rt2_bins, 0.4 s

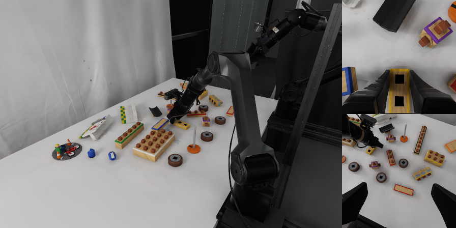R 190 -230 287, 62 27 -74, 40 -92 0, 100. L 414 8 22, 49 -7 -87, -12 -99 1, 30. Camera -47 715 497, 50 -73 -47, -83 -56 0

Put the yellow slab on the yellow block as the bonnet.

0 135 163 123 170 154 143 0 119 136 152 118 143 145 255
